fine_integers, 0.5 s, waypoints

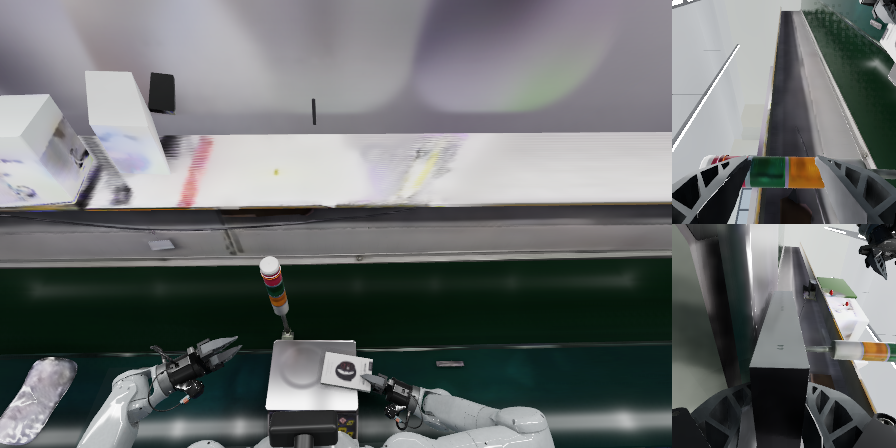R 278 -157 119, 40 92 0, -3 2 100, 22. L 284 207 388, 48 -88 0, 0 0 -100, 48. Camera -56 -52 1235, 67 -2 -74, -2 -100 1
27767,-15670,11866,3781,19894,19699,2175,28438,20657,38807,-4950,19401,-19403,4754

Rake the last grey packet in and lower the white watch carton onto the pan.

27567,-15666,11466,3830,19907,19747,4296,28350,20588,38906,-4844,19452,-19476,4880
